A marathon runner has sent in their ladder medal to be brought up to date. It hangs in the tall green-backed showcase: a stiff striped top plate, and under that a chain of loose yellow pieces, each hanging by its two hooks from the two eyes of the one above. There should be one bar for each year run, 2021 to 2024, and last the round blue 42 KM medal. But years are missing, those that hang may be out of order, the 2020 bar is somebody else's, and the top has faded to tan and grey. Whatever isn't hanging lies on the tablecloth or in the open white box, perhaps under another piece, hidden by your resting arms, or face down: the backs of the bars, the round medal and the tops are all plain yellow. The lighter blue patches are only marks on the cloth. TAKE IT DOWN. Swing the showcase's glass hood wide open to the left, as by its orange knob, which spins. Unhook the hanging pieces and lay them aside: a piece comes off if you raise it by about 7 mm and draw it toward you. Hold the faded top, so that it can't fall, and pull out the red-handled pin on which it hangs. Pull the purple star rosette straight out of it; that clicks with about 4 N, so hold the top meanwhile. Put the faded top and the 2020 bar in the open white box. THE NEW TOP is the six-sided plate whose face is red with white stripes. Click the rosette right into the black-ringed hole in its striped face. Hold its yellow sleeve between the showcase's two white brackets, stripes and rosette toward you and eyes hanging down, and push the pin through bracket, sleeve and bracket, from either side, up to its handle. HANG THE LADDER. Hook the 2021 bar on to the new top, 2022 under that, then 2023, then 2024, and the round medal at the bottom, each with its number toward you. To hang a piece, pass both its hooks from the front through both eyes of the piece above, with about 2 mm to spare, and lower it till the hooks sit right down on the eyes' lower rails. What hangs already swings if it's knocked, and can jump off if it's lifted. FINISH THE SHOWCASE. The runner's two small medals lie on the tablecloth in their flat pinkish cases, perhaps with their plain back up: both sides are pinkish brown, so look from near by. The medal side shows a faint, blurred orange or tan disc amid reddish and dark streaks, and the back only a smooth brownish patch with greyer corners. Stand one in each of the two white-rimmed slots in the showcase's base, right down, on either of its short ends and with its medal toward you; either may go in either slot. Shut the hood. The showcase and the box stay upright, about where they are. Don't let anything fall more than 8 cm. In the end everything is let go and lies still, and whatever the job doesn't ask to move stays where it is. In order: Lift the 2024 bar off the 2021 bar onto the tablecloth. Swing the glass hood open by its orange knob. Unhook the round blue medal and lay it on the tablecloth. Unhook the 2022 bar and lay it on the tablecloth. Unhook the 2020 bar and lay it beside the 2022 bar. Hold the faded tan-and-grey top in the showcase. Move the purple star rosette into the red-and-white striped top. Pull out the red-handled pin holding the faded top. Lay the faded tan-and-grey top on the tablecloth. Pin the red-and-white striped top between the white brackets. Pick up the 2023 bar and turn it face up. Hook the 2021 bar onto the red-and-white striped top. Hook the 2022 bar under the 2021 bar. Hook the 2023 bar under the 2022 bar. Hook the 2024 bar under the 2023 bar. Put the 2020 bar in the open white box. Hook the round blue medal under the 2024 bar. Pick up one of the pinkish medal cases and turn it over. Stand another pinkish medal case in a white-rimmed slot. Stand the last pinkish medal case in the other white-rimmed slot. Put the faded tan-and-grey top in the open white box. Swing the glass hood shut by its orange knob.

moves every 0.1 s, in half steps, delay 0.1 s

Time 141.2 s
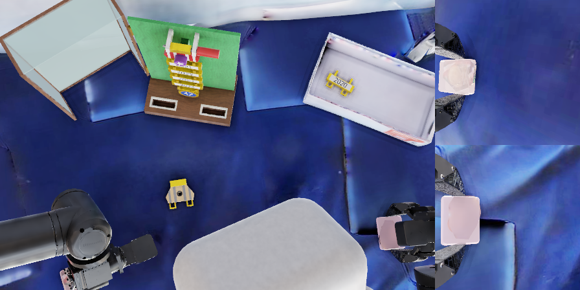C580 R597785247469595497493500600071e643642230 L422784224468594487537499407052e391674229

R461422519495520511490 L512428548523492495490
R423418535489540525490 L529430590543482491490
R395428549486550534490 L542446614554474485490e474456466
R388444554481556538490 L549464625557472481490e480472465
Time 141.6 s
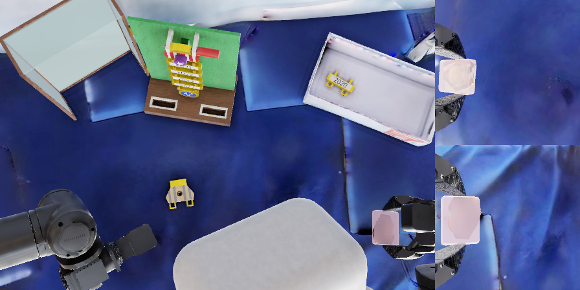C580 R586770251457590499513507599071e643633228 L427771236473596503545516412052e387668225

R382448558477554541490 L551470625557470477490
R384446556472552543490 L553472626558470473490
R388442556470550545490 L552474617554472469490
R390442555466548544490 L554478616551474464490
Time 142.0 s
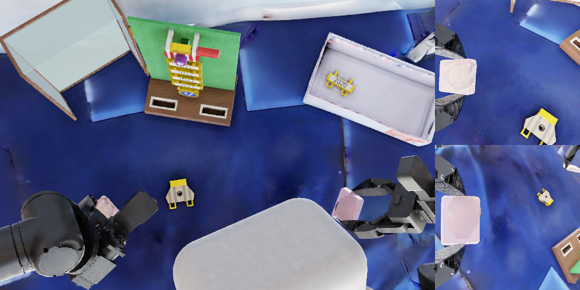C580 R562759261433574505545535582071e643638229 L439765264487590541567538437052e384664218

R392440555462542546490 L554484614549474460490
R392438553460538547490 L552488613550476456490
R396436555456536547490 L553496608546480451490e513550490
R399434552454532547490 L555502606545482449490e524572501
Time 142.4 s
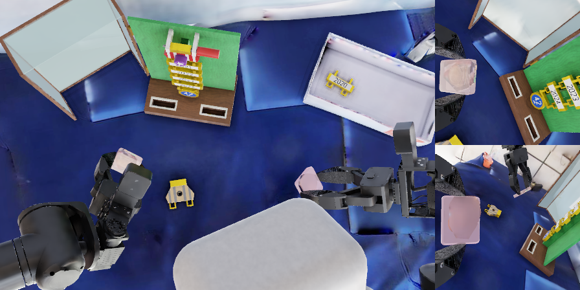C580 R540746272414550511548573549071e643649232 L452759290503569572588532465052e385669215

R404434554454526547490 L553506606543486447490
R407434551454522549490 L554512602541490447490
R430448544465516538490 L535526587527492465490
R450462528474510527490 L525534576514496482490
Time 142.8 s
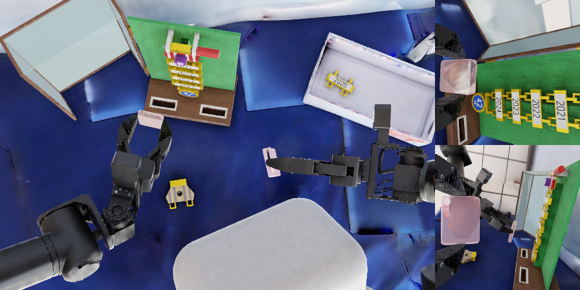C580 R520733282404523516525596511071e640662237 L464759312517540590598504479052e392684218

R476480517488506513490 L514526568507498493490
R491492505e499512496 L507524557
Re501506494 L502512534e516518504
L498502514e505510493
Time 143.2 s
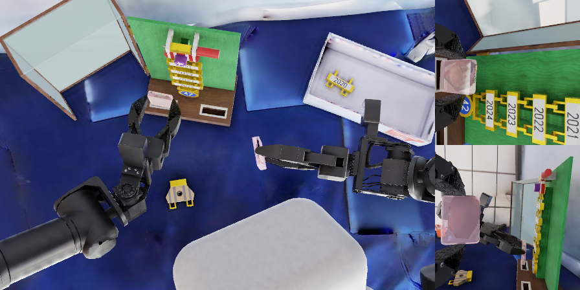C580 R516730285403516518517598503071e638667239 L468764324519534592598499480052e400692223

L496502501
hold
hold
hold
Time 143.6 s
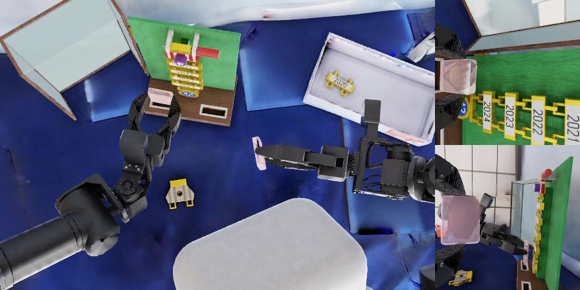C580 R516730285403516518517598503071e638667239 L468764325518534592598499481052e400694223

hold
L498506498
L498510498
L498508498
L500506498
L501508496500498500490
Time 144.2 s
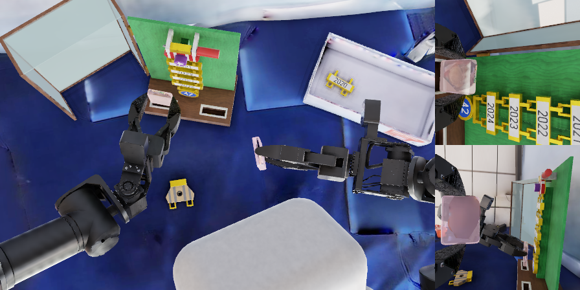C580 R516730285403516518517598503071e638667238 L467766325518534592598500481052e401694223

L501508496
L500504498
hold
hold
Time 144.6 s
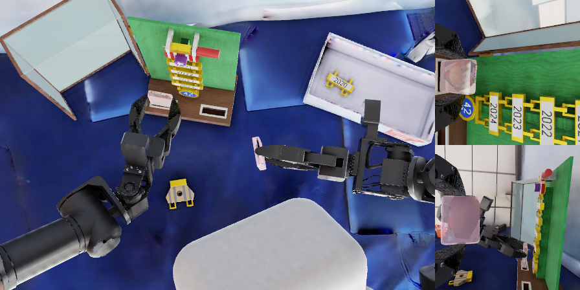C580 R516730285403516518517598503071e638667238 L467767325517535592598500482052e402695223

hold
L500504500
L500508500
L502510498
L502510498
L502512498
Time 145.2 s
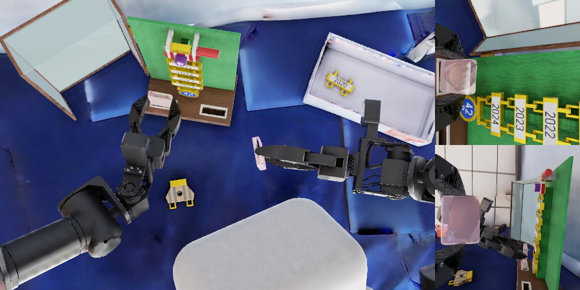C580 R516730285403516518517598503071e638667238 L467768325517534592598500482052e402696223

L502512498
L502510498
L500510498
L500510500
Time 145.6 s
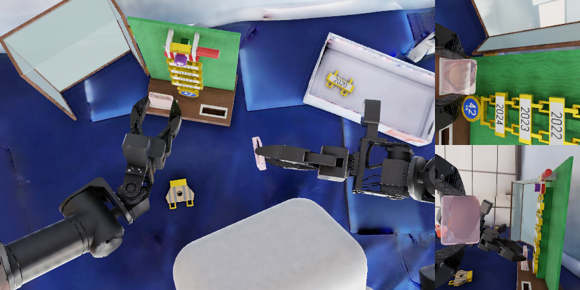C580 R516730285403516518517598503071e638667238 L467770325517534592598500482052e403697223

L500508500
L500504500
hold
hold
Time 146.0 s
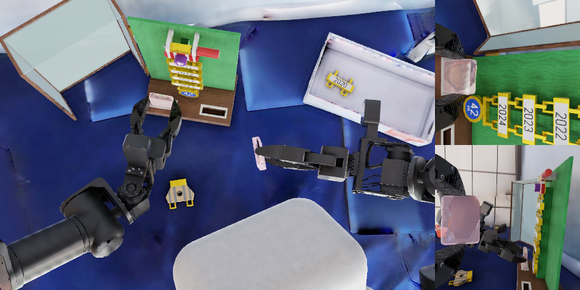C580 R516730285403516518517598503071e638667238 L467771325517534592598500482052e404697223

hold
L500502498500498500514
L500502498500498500514
L502500500500500500512
L500500502500500500506
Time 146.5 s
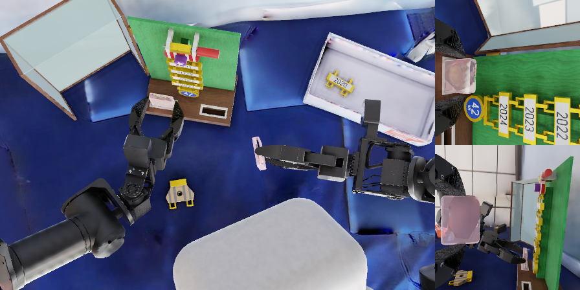C580 R516730285403516518517598503071e638667238 L467771325517535592598499482062e404698223

L498500500
hold
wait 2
R480502497 L497492479
R462502495 L491482457
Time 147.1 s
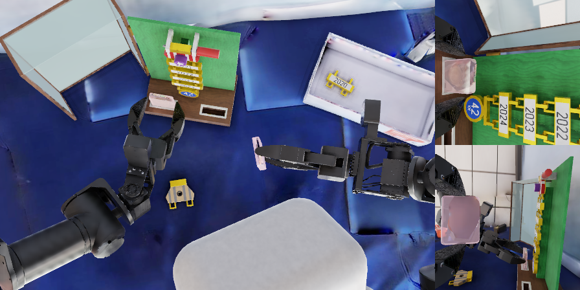C580 R515730285403517518518598503071e638668239 L467771324517534592598500482065e403697222

R438498492 L495468425500512500500
R425500488 L502452405498522498500
R433498487 L520438420498544498500
R453498492 L542426439498564498500
